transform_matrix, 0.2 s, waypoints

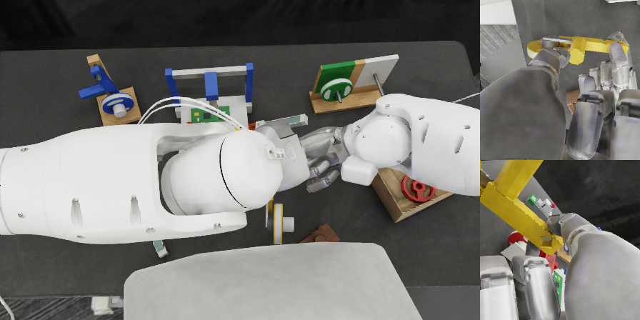R 413 -25 177, -37 93 -3, -15 -2 99, 19, tips -38 -80 197, -36 -106 195, -16 -72 106, 1 -77 95, 21 -84 84. L 351 -22 253, 15 18 -97, 65 -76 -4, 34, tips -46 74 198, -44 117 198, -17 71 106, 1 78 96, 18 81 87. Camera 158 26 840, 37 0 -93, -1 -100 0
right matrix: -0.919 -0.148 -0.366 0.413 -0.367 -0.024 0.930 -0.025 -0.146 0.989 -0.032 0.177; gripper: 0.019; thumb: -0.038 -0.080 0.197; index: -0.036 -0.106 0.195; middle: -0.016 -0.072 0.106; ring: 0.001 -0.077 0.095; little: 0.021 -0.084 0.084
left matrix: 0.742 0.653 0.149 0.351 0.630 -0.756 0.176 -0.022 0.228 -0.037 -0.973 0.253; gripper: 0.034; thumb: -0.046 0.074 0.198; index: -0.044 0.117 0.198; middle: -0.017 0.071 0.106; ring: 0.001 0.078 0.096; little: 0.018 0.081 0.087

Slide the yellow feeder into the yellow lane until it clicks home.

right matrix: -0.953 -0.088 -0.290 0.411 -0.286 -0.053 0.957 -0.021 -0.099 0.995 0.025 0.185; gripper: 0.002
left gripper: 0.035; index: -0.044 0.116 0.198
